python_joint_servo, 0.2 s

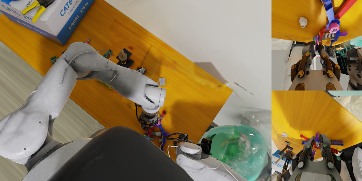R joints 20 -55 -56 -122 126 7 -44, 311 -156 88, 28 8 -96, -82 -50 -28, 16. L joints 11 -70 18 -86 -92 57 -9, 266 8 79, -36 -26 -90, 48 -88 6, 8. Camera 182 20 1039, 19 16 -97, 63 -78 0
right.servo_j([0.343, -0.961, -0.971, -2.131, 2.197, 0.129, -0.762])
right.gripper.move(0.016)
left.servo_j([0.190, -1.217, 0.310, -1.506, -1.601, 1.000, -0.156])
left.gripper.move(0.008)

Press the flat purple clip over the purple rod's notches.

left.servo_j([0.145, -1.253, 0.378, -1.488, -1.717, 0.967, -0.124])
left.gripper.move(0.000)
